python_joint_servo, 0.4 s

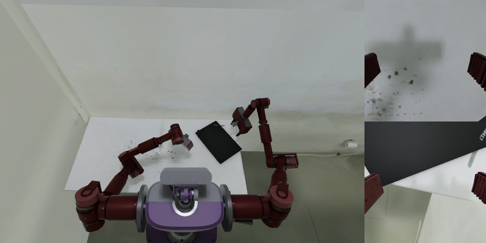R joints 157 -58 -118 -68 56 119 -87, 573 -385 141, 2 14 -99, 97 23 5, 92. L joints 32 99 -30 -88 -46 106 -34, 447 -13 144, 14 -19 -97, -69 -73 4, 92. Camera -138 21 1283, 56 -2 -83, -1 -100 1
right.servo_j([2.734, -1.014, -2.067, -1.195, 0.979, 2.079, -1.512])
right.gripper.move(0.092)
left.servo_j([0.561, 1.735, -0.516, -1.539, -0.802, 1.850, -0.586])
left.gripper.move(0.092)

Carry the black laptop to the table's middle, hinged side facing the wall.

right.servo_j([2.860, -1.126, -2.128, -0.909, 0.888, 2.050, -1.852])
left.servo_j([0.439, 1.876, -0.402, -1.277, -0.869, 1.651, -0.452])
